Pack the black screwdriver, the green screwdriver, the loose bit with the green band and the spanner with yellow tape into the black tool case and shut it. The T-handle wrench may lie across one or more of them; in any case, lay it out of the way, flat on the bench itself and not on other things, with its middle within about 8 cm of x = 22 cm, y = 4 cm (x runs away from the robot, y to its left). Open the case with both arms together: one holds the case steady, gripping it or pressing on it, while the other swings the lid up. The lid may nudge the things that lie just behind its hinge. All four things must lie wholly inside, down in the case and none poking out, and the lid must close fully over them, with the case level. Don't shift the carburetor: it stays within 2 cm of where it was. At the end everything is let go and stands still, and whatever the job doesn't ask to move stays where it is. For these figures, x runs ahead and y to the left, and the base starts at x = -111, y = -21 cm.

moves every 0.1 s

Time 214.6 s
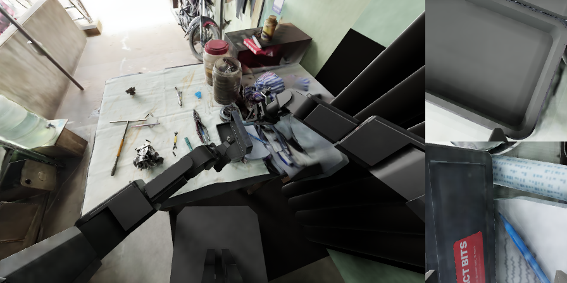C560 R546620343447584511584551518066e617566275 L515638308549580534559498419004e424600250

R497460497508493496492 L464464496501507503536
R492470493510489493495 L458474497501511506528
R493483488510487490500 L461480499501515507508
R493490485509487490500 L460486499501516509500
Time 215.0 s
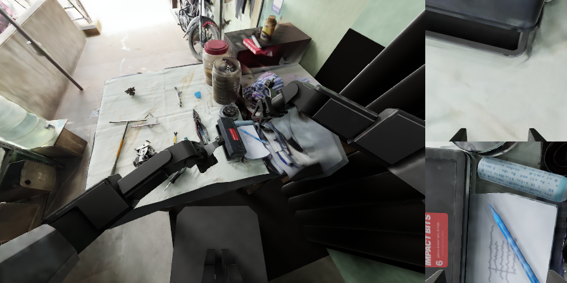C560 R550613342458589517588535532058e621560275 L502632303548585522544499410035e411592252

R494489486510488491500 L459489497501516509500
R496488486511488491500 L460491493500516509500
R495489485511487491500 L460491493499516510500
R494489486511487492500 L461490494500516510500
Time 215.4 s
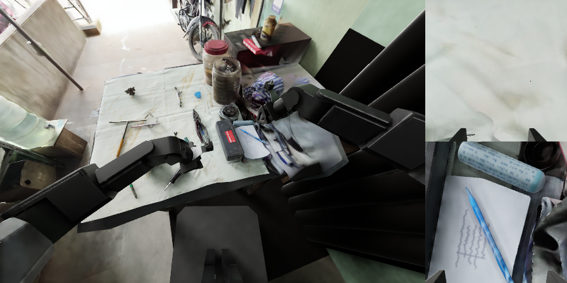C560 R553612339470592525588516545058e624557274 L489631298542590509524499403035e402583255

R492489487511488493500e505497494 L461491495501516509500
R491490488509490495500e504499495 L461492493501516509500
R489493487506491498500 L460492493503516510500
R490498488503494499500 L460491493503516510500
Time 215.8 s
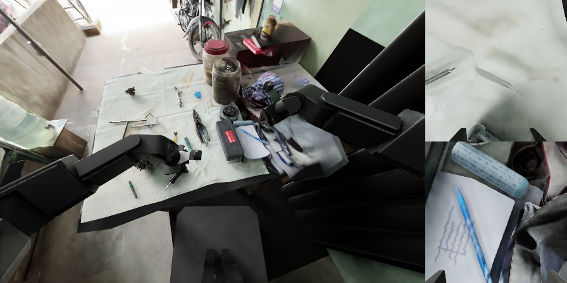C560 R555609338477591535584500555058e626555273 L476631293531595500499500400035e394574257

R489499489500496501500 L461491492504516510500
R487499490499496502500 L462490493504516510500e483477497
R488499491499497502500 L462490491503516510500
R488499491499497502500 L464490493504516509500
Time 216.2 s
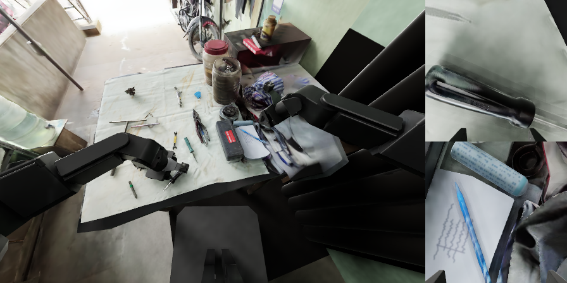C560 R555609337478591536583498556058e626555272 L461630287516599495472500404035e388566256

R487499491499497502500 L462490493504516510500
R490500493499498502500 L463490491505516509500
R493502495 L463490491507517508500
R496501497 L464489489506516507500
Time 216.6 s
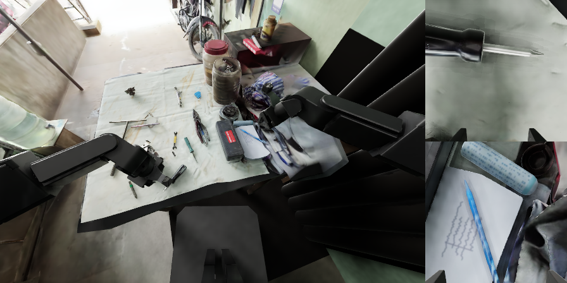C560 R554609336477591535582499557058e626555272 L446630283502600500449501414035e382559253

R497499499 L465490486506516507500
R498499500 L466491486506516506500
L470490485505514505500
L480490490504509504500e487474492
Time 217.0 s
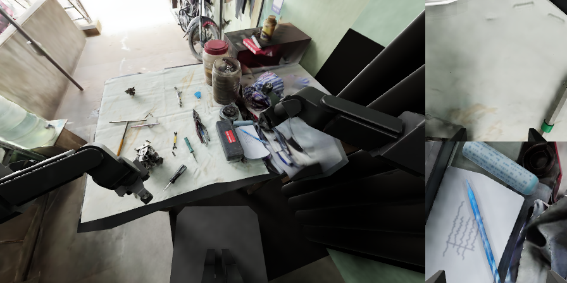C560 R553609335476591535582499558058e626555272 L434629278494600508433502426035e377553247

L484491491504508503500e490473497
L482492493504510504500
L483490493503508503500
L488490496503506502500
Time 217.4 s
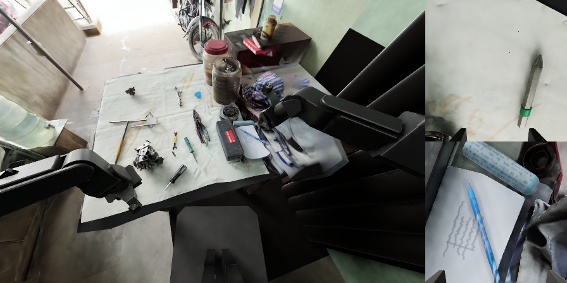C560 R553609335476591535582499558058e626555272 L428629276491599512425501433035e375547246

L490491498502505502500
L490491500503504502500
L491491500503504501500
L490491499502504502500
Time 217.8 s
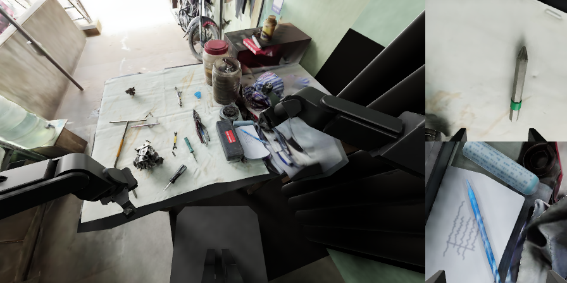C560 R553609335476591535582499558058e626555272 L425629274489598514421500438035e373544245

L490491498502503502500
L493491501503503501500e496483501
L494491500e497485501
L496491502
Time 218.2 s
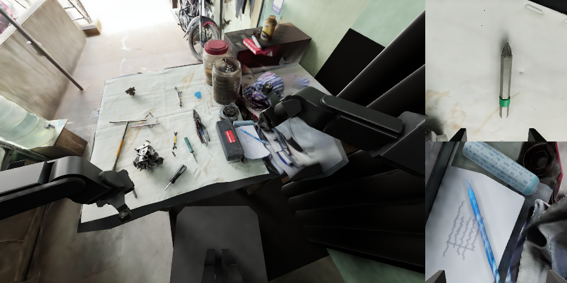C560 R553609335476591535582499558058e626555272 L423629273488598515419499441035e373541245

L498493502
L498493502
L498492503
L498493503
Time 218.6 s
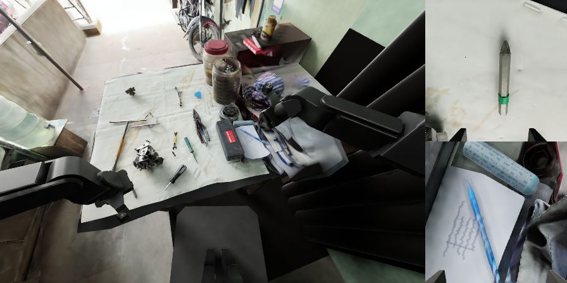C560 R553609335476591535582499558058e626555272 L423628273488598516419500441035e372540245

L499496503
L499498501
hold
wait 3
R494501490504501503540 L507499503499496498464
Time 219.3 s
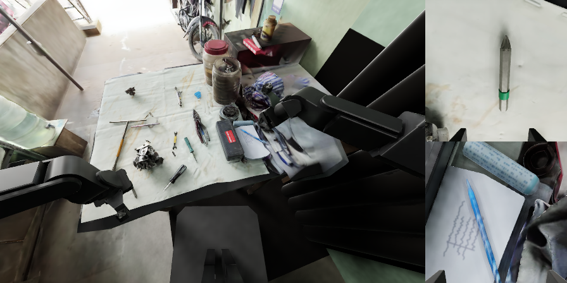C560 R553609335476591535582499558058e626555272 L423627273488598516419500441035e372539244

R488503480509502506540 L515500506497492497464
R476508471509502506527 L522502512497489495479
R472508473507505505508 L528506515496486493500
R473504482505503504500 L521507512497489495500
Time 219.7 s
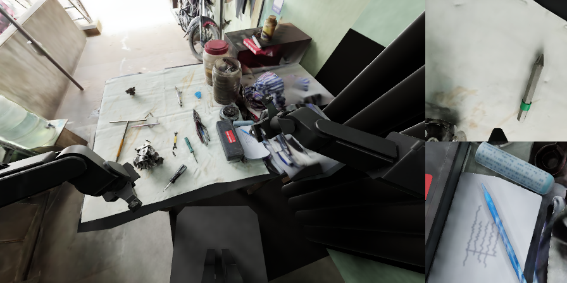C560 R549612329475584548587498549098e626562267 L430625276493599510429502430000e374544247

R463508486500503503500 L516509510497490497500
R461510494498508500500 L518508505495489496500
R454513496496509500500 L522508509495489495500e510513516
R467509496497504500500 L515507507496492497500e507507513
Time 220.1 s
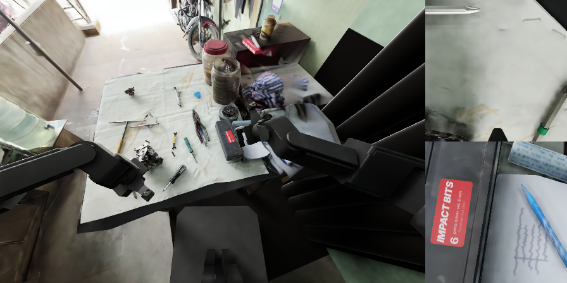C560 R536616325479585548592500539098e614572272 L437626278498600504440502420000e376548250

R475511504496506499500 L515506512498491498500
R478513511496512497500e460518516 L524507509495487494500
R475510512497509498500e462515515 L523507509496491495500
R469505512495503500500 L524505511496489495500
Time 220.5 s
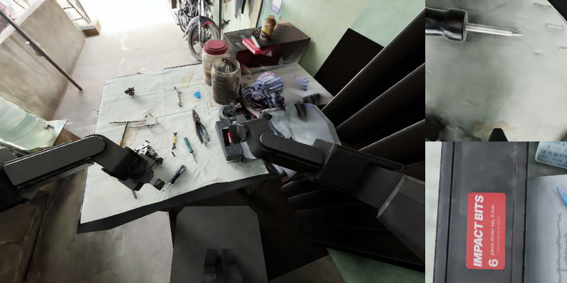C560 R524622325485589543596502529098e599579278 L444627282504600500454502411000e380552254

R484506518492503496500 L528505512495484493500
R492504530490504495500 L533507515496484491500
R490498537491503496500 L534506515497483491500
R492498531493503497500 L534506513498483491500
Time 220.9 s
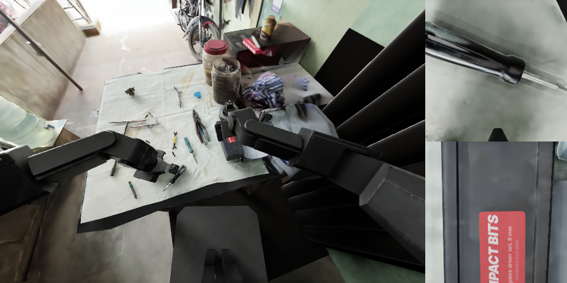C560 R520627331491596528597501526098e591577285 L456627288515599500477503403000e383557257

R498499527495504497500 L535507510498484490500
R500501519498503498500e491485516 L535509506496483489500
R499500516e494486513 L535508508496483490500
R500499514503499498500 L535508509496483490500
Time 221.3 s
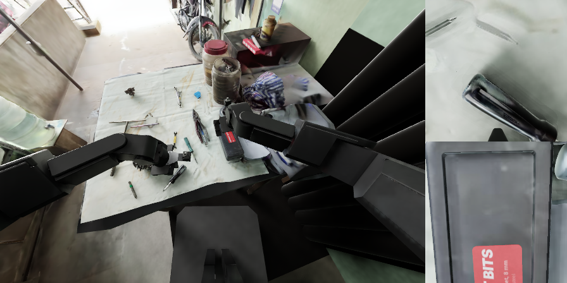C560 R520629336494597524597501523098e588575289 L468628293528596504502504400000e387564257

R499502509 L536507509497483489500
R498503507 L536508508498483490500
R496505504 L536507507500484490500
R496506503 L538507507501484489500e524535488
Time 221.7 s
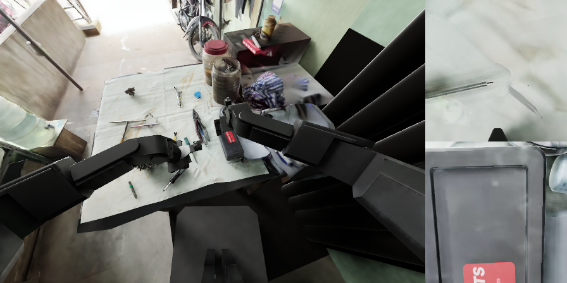C560 R521631338494596526597500523098e587575289 L480629299538591514527504404000e393574256

R497508501 L537506506501484490500e526536485
R497510499 L539505505501484489500
R497510500 L540504506502484489500
R498509500e496500501 L537505506502483490500
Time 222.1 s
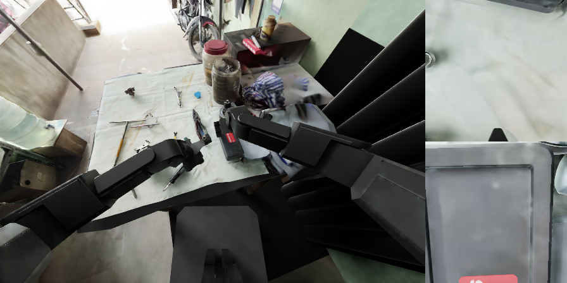C560 R520635338494597525597500523098e586576289 L492630305544585530550505414000e403586252

R499510501 L539506504501484489500
R500505502 L534511501500488491500
R500502501 L527516501499490493500
R498500500 L518524500497494497500
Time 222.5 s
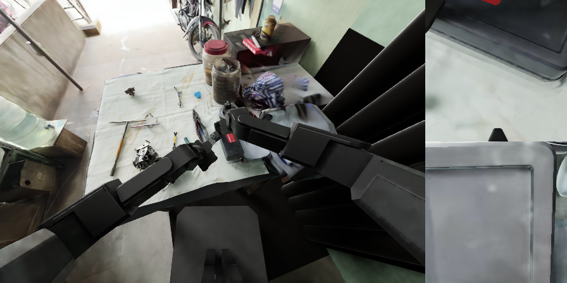C560 R521636339494597526597500522098e586576289 L503631308547578541564502423000e413594249

R497500500 L514526497497498499500
R498500500 L511524498
R498500500 L508519495497500500500
R497500500 L509517494497500500500
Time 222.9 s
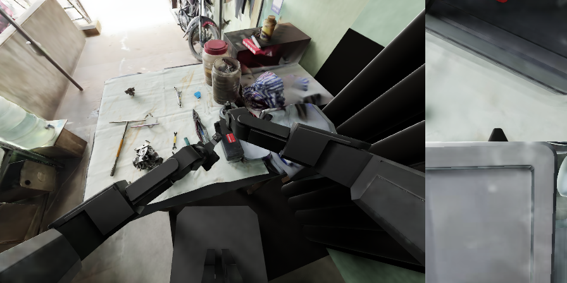C560 R521637339494597525597500522098e586576289 L504636310546578543566502425000e416596249

R498500500 L510516494497500500500
L511516493497500500500
L510516493497501500500
L509515493497501500500
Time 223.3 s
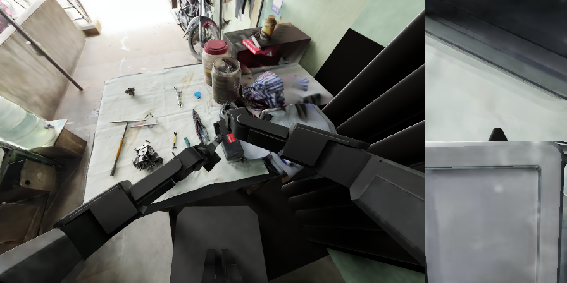C560 R520637338494597525597500523098e586576289 L506639311546578542566502425000e417597249

L509515494497500500500
L510513494
L509510493
L506508493
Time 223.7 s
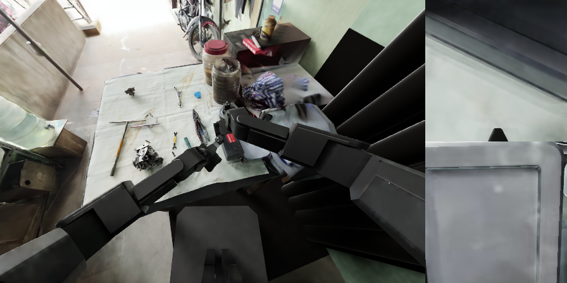C560 R520637338494597525597500523098e586576289 L506641311546578542566502425000e418597249

L506507493
L506507493
L506507493
L506507493
L505506494
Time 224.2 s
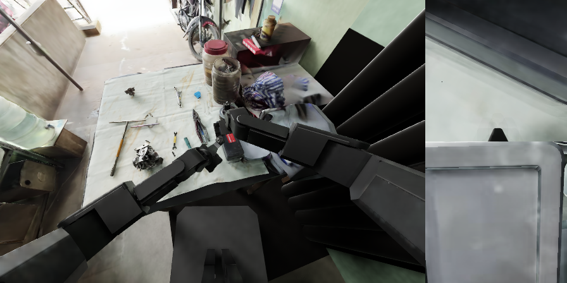C560 R520637338494597525597500523098e586576289 L507642310546579541566501425000e419598249

L503504495
L501501498
hold
hold
hold
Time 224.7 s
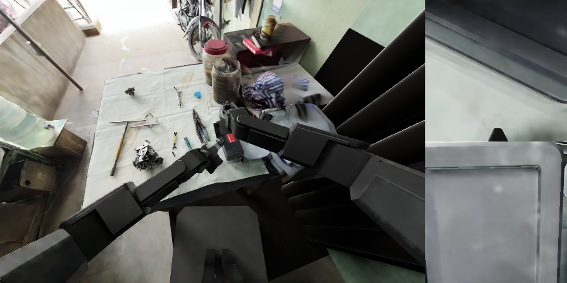C560 R520637338494597525597500523098e586576289 L508643309546579541566500425000e419598248

R498499499500500500469
R495499499500499500469
R495499499500499500481
R497499499500499500492
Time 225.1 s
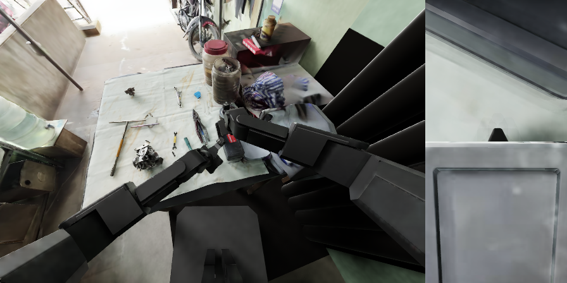C560 R520637338494597525597500524076e585576289 L508643309546579541566500425000e420598248

R494499499500499500492
R491499498500499500492
R486499497 L501500500
R481499496500497500490 L501499501
R481499496499496500490 L503499501
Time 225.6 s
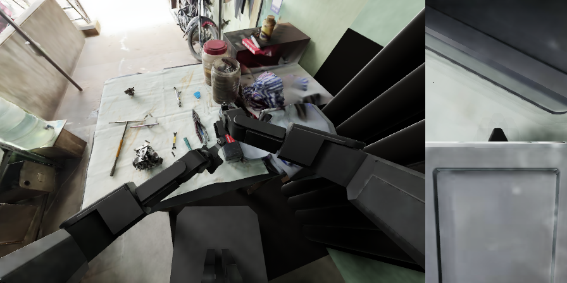C560 R518637338494596526597500523076e584577289 L508643309546579541565500424000e420598248

R482499496499497500490 L503500502
R488499497 L505499502
R492499498 L505498503
R494499498 L505498504
